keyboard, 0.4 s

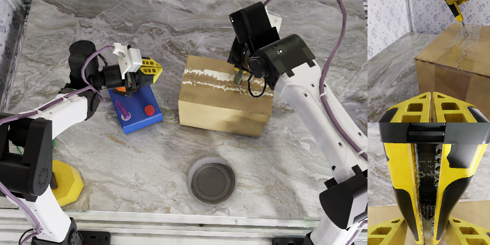R 132 701 427, 0 82 57, 95 18 -26, 35. L -84 766 427, 96 14 25, 25 0 -97, 0. Camera 935, -2 94 35, 100 2 0

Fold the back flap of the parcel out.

R> a1 f5 s5 x35
